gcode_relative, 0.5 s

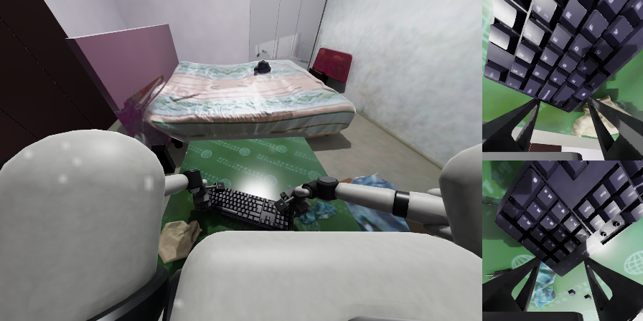R 377 -161 63, -4 10 -99, 88 47 1, 75. L 413 247 59, 2 1 -100, -96 -29 -2, 81. Base. Camera 63 57 695, 71 1 -71, 1 -100 -1

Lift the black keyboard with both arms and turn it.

T1 G91 G1 X-44.6 Y9.3 Z-3.1 A2.9 B1.5 C-10.2 S70.9
T2 G91 G1 X27.3 Y-3.3 Z0.9 A0.0 B0.0 C-10.2 S76.0
